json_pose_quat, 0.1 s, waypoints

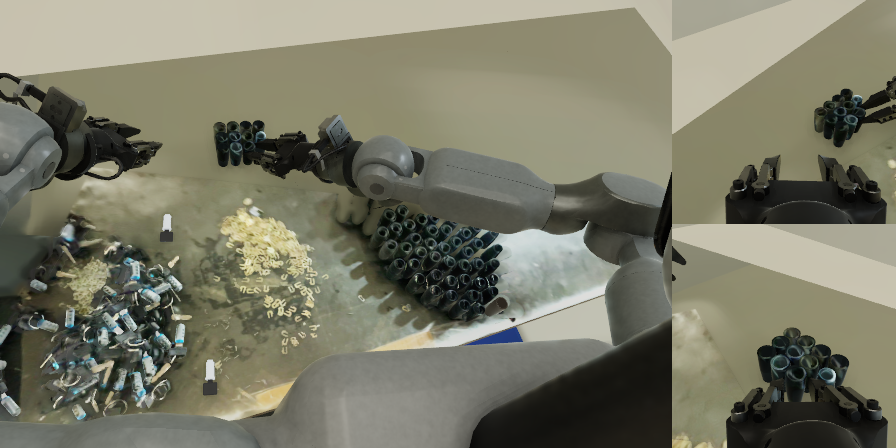R 576 132 47, 50 61 -61, 78 -63 1, 29. L 530 310 136, 60 -41 -69, -58 -81 -3, 44. Camera 2 202 869, 44 -23 -87, -11 -97 20
{"right": {"position": [0.576, 0.132, 0.047], "rotation": [0.187, -0.809, -0.388, -0.399], "gripper": 0.029}, "left": {"position": [0.530, 0.310, 0.136], "rotation": [0.110, 0.872, -0.286, 0.381], "gripper": 0.044}}

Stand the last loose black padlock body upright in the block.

{"right": {"position": [0.568, 0.121, 0.055], "rotation": [0.185, -0.806, -0.390, -0.405], "gripper": 0.028}, "left": {"position": [0.531, 0.310, 0.135], "rotation": [0.112, 0.873, -0.285, 0.380]}}
